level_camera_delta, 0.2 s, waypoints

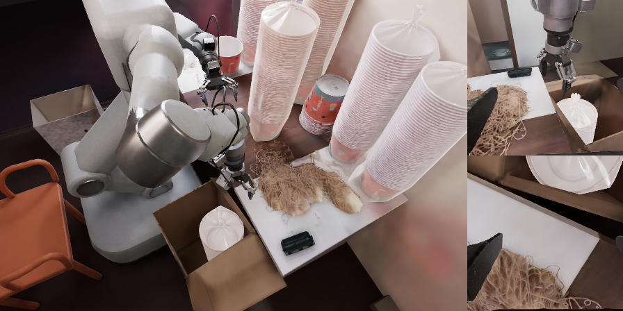R 42 854 424, 15 98 -14, -74 20 64, 100. L -23 688 678, 27 17 -95, -96 0 -27, 100. Camera 919, 2 83 56, 100 -2 0

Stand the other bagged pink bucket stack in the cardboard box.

R527468535505483502501 L506495537500494500500
